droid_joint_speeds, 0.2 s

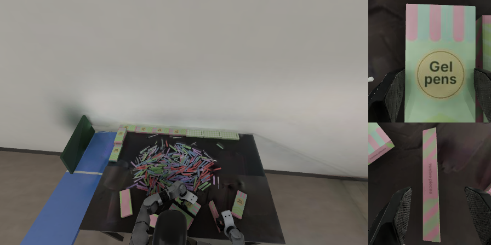R joints 38 -49 -43 -45 51 53 26, 180 -251 101, 66 25 -71, 35 -94 1, 53. L joints -73 15 -63 28 -4 21 -74, 254 -73 42, -26 -42 -87, -87 50 1, 64. Camera -57 -27 1113, 69 3 -73, 8 -100 3

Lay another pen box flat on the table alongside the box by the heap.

[-0.01, 0.05, 0.28, 0.09, -0.19, -0.21, 0.02, 0.37, 0.07, -0.01, -0.03, 0.04, 0.01, -0.06, 0.09, 0.42]
